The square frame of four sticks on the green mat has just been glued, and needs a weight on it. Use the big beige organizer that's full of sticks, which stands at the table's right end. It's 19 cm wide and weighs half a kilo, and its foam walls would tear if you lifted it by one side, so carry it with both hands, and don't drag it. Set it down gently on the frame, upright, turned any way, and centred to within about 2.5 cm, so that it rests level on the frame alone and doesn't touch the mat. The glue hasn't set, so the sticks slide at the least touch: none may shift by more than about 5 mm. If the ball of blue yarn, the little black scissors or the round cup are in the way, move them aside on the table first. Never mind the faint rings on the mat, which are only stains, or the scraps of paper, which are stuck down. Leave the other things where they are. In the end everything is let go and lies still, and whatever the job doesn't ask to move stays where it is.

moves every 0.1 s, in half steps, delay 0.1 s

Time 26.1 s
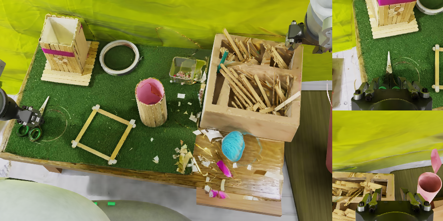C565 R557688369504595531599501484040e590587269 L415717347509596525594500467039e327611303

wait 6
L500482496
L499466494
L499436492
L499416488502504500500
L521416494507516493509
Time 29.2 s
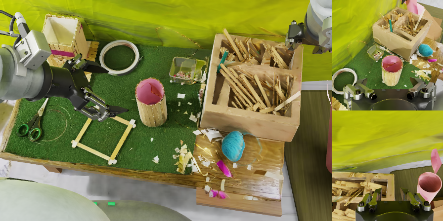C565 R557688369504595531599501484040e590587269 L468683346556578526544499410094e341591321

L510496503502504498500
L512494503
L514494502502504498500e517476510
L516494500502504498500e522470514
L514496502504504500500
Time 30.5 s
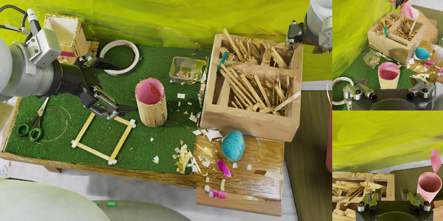C565 R557688369504595531599501484040e590587269 L473682347559576526540501408094e348587325

L523546508
L525554511
L527558511
L526554513
L515534508
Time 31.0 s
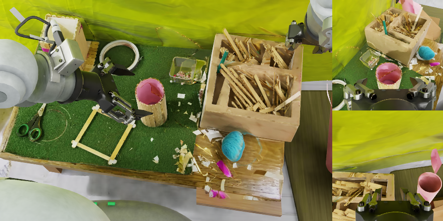C565 R557688369504595531599501484040e590587269 L479693349559577526540500408094e354592330

L511528507
L515530506
L510522503
L500508504500500500493
L498502502500500500493
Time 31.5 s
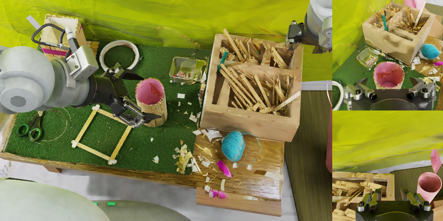C565 R557688369504595531599501484040e590587269 L482699350559577526540501408093e359596333

L500502500498500500486
L498500500498500500486
L498500500500500500486
L498500500500500500486
L500500500500500500486
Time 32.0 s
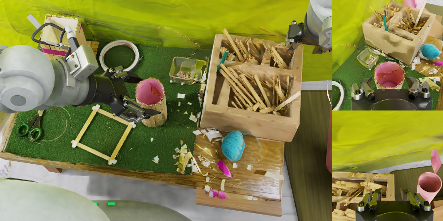C565 R557688369504595531599501484040e590587269 L482699350559577526540500408072e359596333

L500500500500500500486
L500500500500500500486
L500500500500500500488
L500500500500500500489
L500500500500500500493
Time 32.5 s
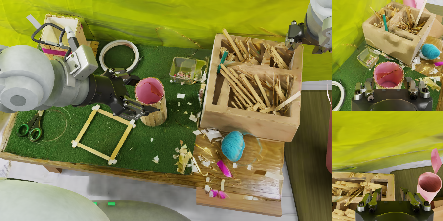C565 R557688369504595531599501484040e590587269 L482699350559577526540500408062e359596333

L500500500500500500493
L500484500500500500493
L500468500
L502460502
L502462500e487486493
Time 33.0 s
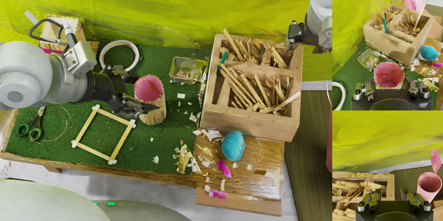C565 R557688369504595531599501484040e590587269 L482696350559577525540500408062e358594332

L500476500
L502490500
hold
hold
L500496516
L498492532
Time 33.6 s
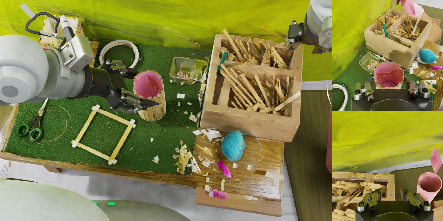C565 R557688369504595531599501484040e590587269 L482692350559577525539500408062e357592332

L497486561
L494484575
L495486567
L495492565
L497498565
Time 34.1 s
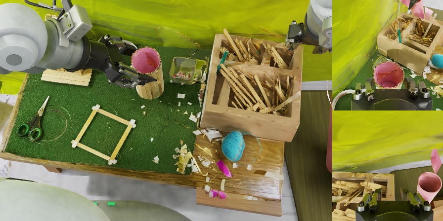C565 R557688369504595531599501484040e590587269 L481689364559577525539499408062e357590332

L496498571
L499498542
L500514522
L503526510e517502508
L503532510e517504508
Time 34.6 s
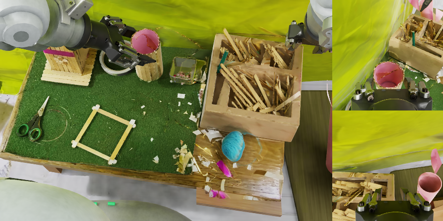C565 R557688369504595531599501484040e590587269 L481691374559577526540500408062e359590333

L501526508
L501518508
L502516502
L504514502
L504516500
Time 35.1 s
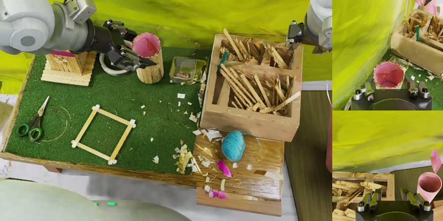C565 R557688369504595531599501484040e590587269 L481696375559577526540500408062e362592334

L502516500
L504516500
L504512500
L504504500500500500525
L502500502500500500525
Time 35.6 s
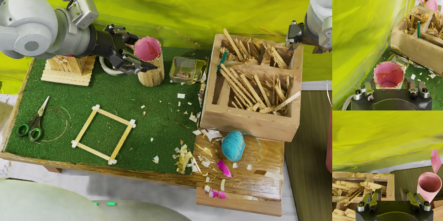C565 R557688369504595531599501484040e590587269 L481699375559577526540500408065e362593334

L502500502500500500520
L502500500500502500506
hold
hold
hold
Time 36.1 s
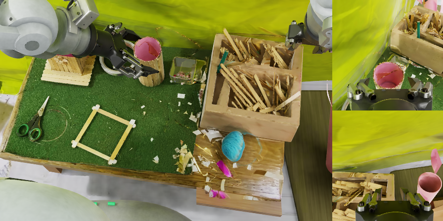C565 R557688369504595531599501484040e590587269 L481699375559577525539500408085e362593334

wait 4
L494484497
L487470495
L475444489
L468428483
L484420466500506498500
L502424447500512498500
